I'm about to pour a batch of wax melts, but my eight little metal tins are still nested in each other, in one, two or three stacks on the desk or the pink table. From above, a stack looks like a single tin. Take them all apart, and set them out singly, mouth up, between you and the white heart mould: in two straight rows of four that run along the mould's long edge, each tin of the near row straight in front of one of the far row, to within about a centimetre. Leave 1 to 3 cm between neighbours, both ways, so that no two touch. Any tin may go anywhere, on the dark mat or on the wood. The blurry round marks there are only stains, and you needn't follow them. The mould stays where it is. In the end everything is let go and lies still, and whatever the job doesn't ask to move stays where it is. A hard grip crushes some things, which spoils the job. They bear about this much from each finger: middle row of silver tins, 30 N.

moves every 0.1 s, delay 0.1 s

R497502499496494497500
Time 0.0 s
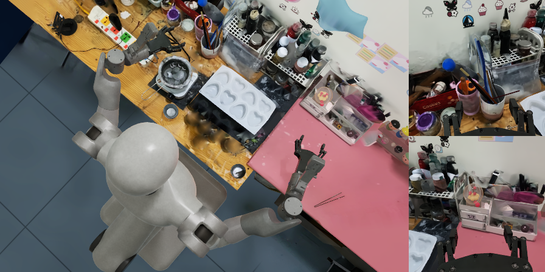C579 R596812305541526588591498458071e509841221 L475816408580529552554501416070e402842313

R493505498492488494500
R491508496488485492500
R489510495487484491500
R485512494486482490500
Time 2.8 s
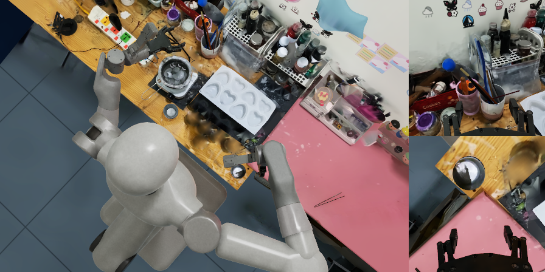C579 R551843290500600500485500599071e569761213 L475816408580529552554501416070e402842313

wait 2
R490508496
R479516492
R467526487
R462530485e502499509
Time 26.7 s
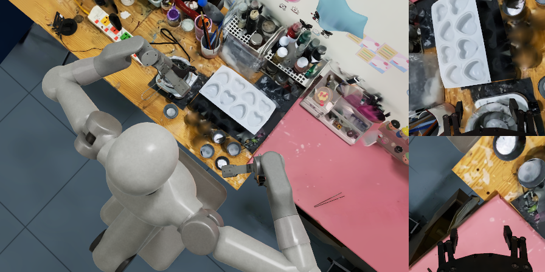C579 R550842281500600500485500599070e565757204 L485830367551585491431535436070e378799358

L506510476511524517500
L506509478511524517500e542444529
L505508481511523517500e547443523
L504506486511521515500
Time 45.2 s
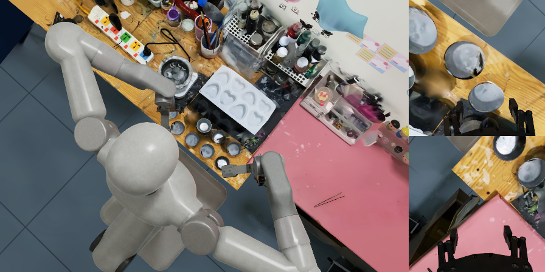C579 R550842281500600500485500599070e565757204 L465861345500600500400500503070e400759373

hold
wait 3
L500510500
L500520499
L498521498
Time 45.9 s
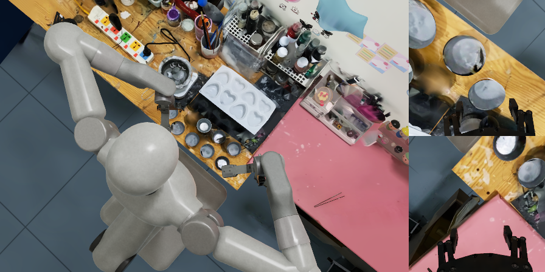C579 R550842281500600500485500599070e565757204 L465863347501600500400501502070e400759373

L498517498
L499509499500500501494e500513502
L499504499500500501494e497511501
L501500499500500500488
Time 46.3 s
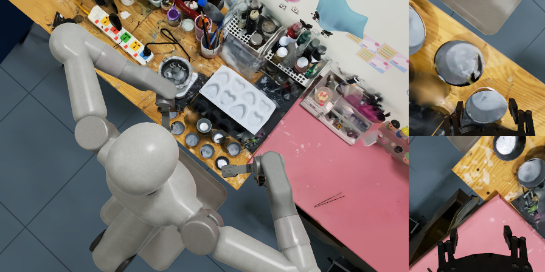C579 R550842281500600500485500599070e565757204 L464868347499600500400499503067e402763374

L500500500500500500488
L501499500500500500488
L501499500500500499488
L500493500500500500494
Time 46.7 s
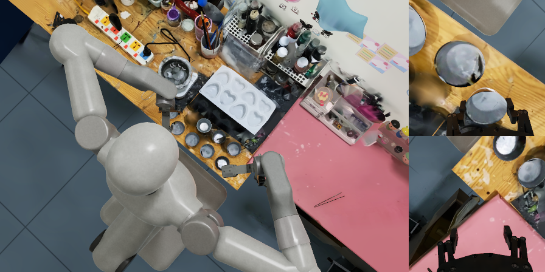C579 R550842281500600500485500599070e565757204 L464868347499600500400499503059e401764374

L500487500500500500494
L501479500500500499494
L501474500500500499504
L502483500
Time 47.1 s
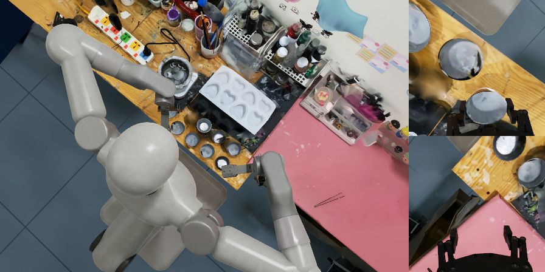C579 R550842281500600500485500599070e565757204 L464862347499600500400499502059e399762373

L502494500
hold
hold
L514497498
L527494497
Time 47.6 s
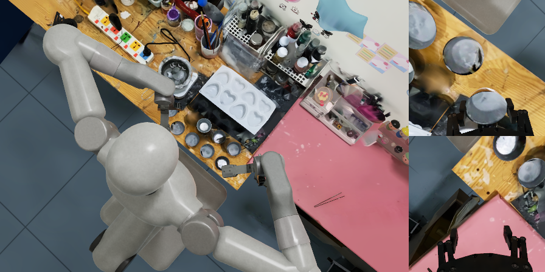C579 R550842281500600500485500599070e565757204 L465860346500600500400500502059e399761373

L540498497
L544504496
L534515496
L522523497e534507501
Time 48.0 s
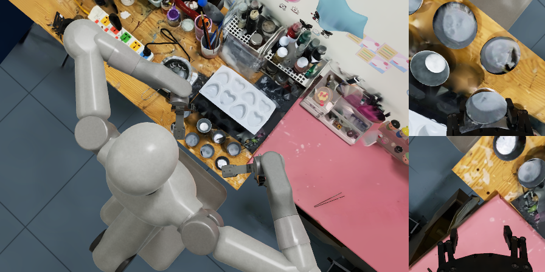C579 R550842281500600500485500599070e565757204 L480860345500600500400500502059e414761375

L509523498e522506500
L501519500
L499512500500500501514
L499505500500500501512
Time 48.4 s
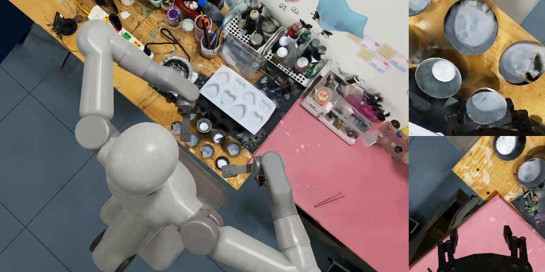C579 R550842281500600500485500599070e565757204 L484867345500600500400500503059e422763375

L500501500500500500509
hold
hold
hold
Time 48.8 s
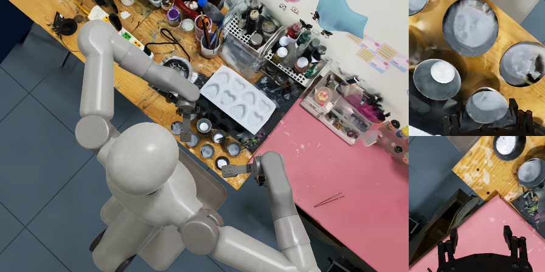C579 R550842281500600500485500599070e565757204 L484868345500600500400500503070e422763375

L500490499
L500480498
L502466489
L502458480
L504453470
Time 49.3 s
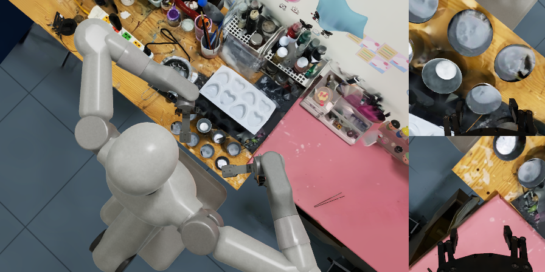C579 R550842281500600500485500599070e565757204 L483859341499600500400499502070e421759375

L504452465
L504456466e513470491
L504461471e513468489
L504469479
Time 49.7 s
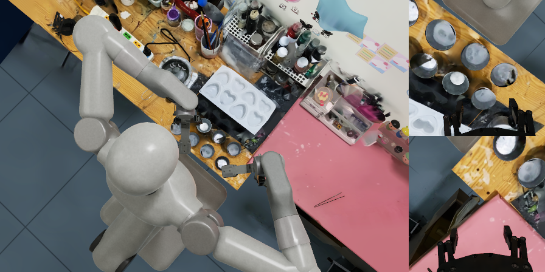C579 R550842281500600500485500599070e565757204 L483843329499600499400499502070e423751373

L503476482
L501487490
L501495497e502491496
Le502493497
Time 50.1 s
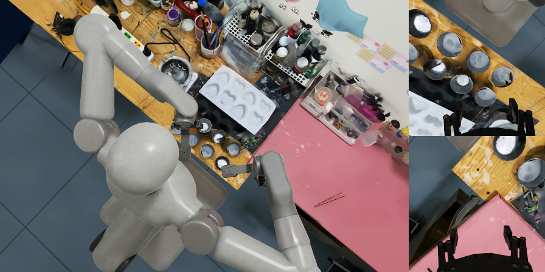C579 R550842281500600500485500599070e565757204 L484834322500600500400500502070e426744370

hold
hold
hold
hold
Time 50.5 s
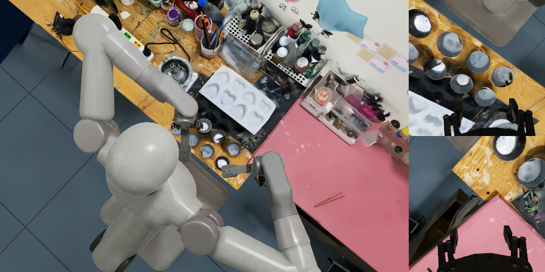C579 R550842281500600500485500599070e565757204 L484833322500600500400500502070e426743369

hold
hold
hold
hold
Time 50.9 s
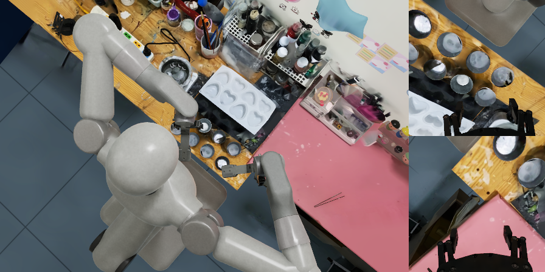C579 R550842281500600500485500599070e565757204 L484833322500600500400500503070e426743369

hold
hold
hold
hold
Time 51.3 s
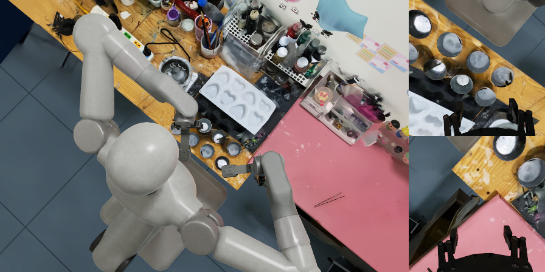C579 R550842281500600500485500599070e565757204 L484833322500600500400500503070e426742369

hold
hold
hold
hold
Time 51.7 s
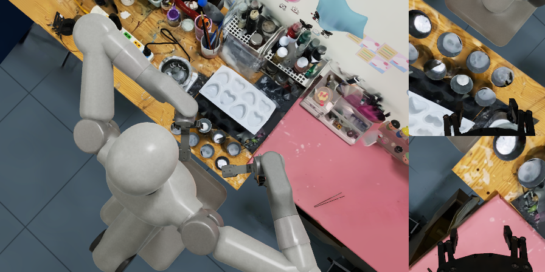C579 R550842281500600500485500599070e565757204 L484833322500600500400500503070e426742369

done
